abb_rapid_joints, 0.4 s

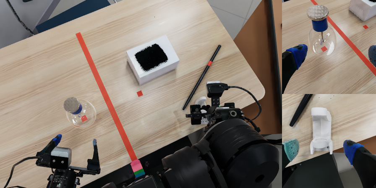R joints -37 9 26 111 23 -1 -58, 127 -283 59, 32 -12 -94, -37 -93 -1, 66. L joints 46 -33 1 115 -15 -16 -5, 200 120 164, 78 -50 -38, -54 -84 0, 93. Camera 43 -4 872, 27 -13 -95, -43 -90 0
T_ROB_R: MoveAbsJ [-37.1,8.5,25.6,110.6,22.8,-1.2,-57.7], vmax, fine, tool0;
T_ROB_R: g_MoveTo 66.3;
T_ROB_L: MoveAbsJ [45.9,-32.6,1.4,115.3,-14.7,-15.6,-4.9], vmax, fine, tool0;
T_ROB_L: g_MoveTo 93.0;

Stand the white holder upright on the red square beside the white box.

T_ROB_R: MoveAbsJ [-30.3,11.4,21.0,96.2,22.4,-1.8,-50.2], vmax, fine, tool0;
T_ROB_R: g_MoveTo 66.4;
T_ROB_L: g_MoveTo 93.4;
